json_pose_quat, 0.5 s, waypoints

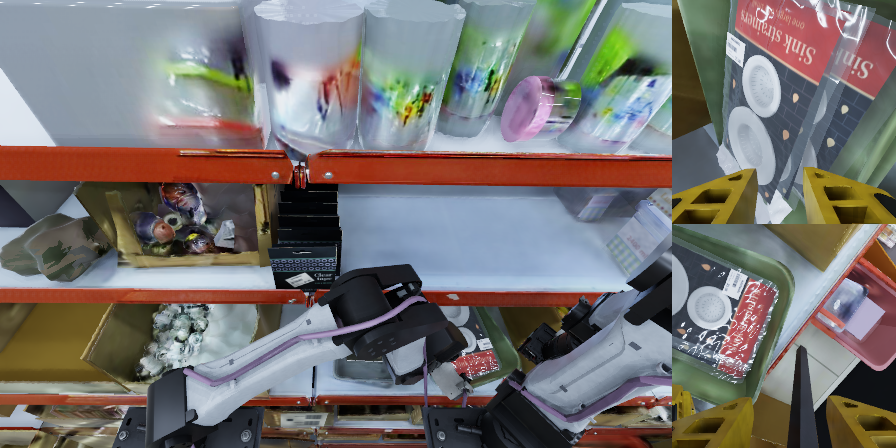R 135 -393 248, 22 -16 -96, -78 -62 -7, 37. L 217 -253 119, 43 -58 -69, -29 64 -71, 23. Camera -96 22 874, 70 -2 -72, 0 -100 2
{"right": {"position": [0.135, -0.393, 0.248], "rotation": [0.027, 0.891, -0.433, 0.135], "gripper": 0.037}, "left": {"position": [0.217, -0.253, 0.119], "rotation": [0.151, -0.221, 0.893, -0.361], "gripper": 0.023}}

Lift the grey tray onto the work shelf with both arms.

{"right": {"position": [0.110, -0.358, 0.211], "rotation": [0.017, 0.887, -0.458, 0.054], "gripper": 0.036}, "left": {"position": [0.229, -0.225, 0.133], "rotation": [0.120, -0.408, 0.803, -0.419], "gripper": 0.024}}
